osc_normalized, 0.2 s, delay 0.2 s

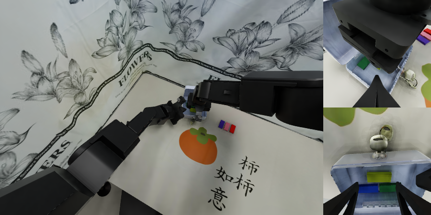R 580 -153 40, 9 -2 -100, 18 98 0, 60. L 565 -90 46, 41 -78 -48, -88 -47 -1, 0. Base. Camera 218 27 685, 49 0 -87, 0 -100 0

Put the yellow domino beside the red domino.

[0.004, 0.033, -0.059, 0.003, -0.001, 0.003, -0.21, 0.000, 0.000, 0.000, 0.000, 0.000, 0.000, 1.00, 0.000, 0.000, 0.000]
